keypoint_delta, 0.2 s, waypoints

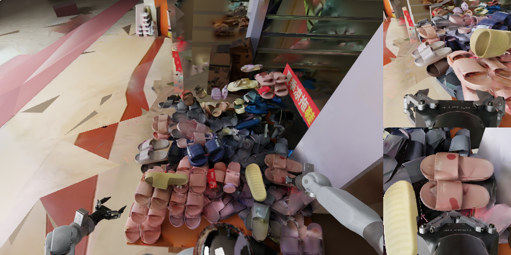R 558 958 501, 11 86 49, 97 1 -24, 0. L -371 961 382, 35 57 74, 90 1 -44, 102. Camera 1263, 1 72 69, 100 -1 0

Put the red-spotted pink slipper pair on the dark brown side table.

R503501506460498511537501491
